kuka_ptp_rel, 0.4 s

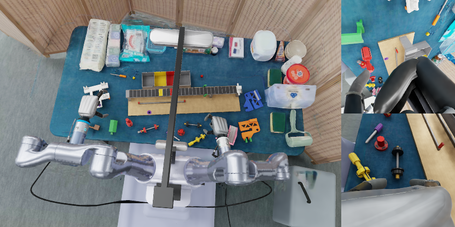R joints 8 -96 -1 -107 -72 73 -33, 260 -166 46, 11 70 -71, 99 -3 12, 43, tips -13 94 125, -23 135 135, -28 81 85, -45 82 78, -63 85 73. L joints -2 -61 2 -107 90 86 6, 288 341 180, 36 -57 -74, 92 11 37, 103, tips 0 65 143, 9 159 147, 16 84 79, 34 89 74, 51 87 66. Camera -70 -10 1304, 29 3 -96, 9 -100 0

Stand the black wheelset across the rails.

R: PTP_REL {A1 0.22, A2 -2.57, A3 0.19, A4 1.81, A5 0.82, A6 -0.09, A7 -0.44}
R: GRIP(43.3)
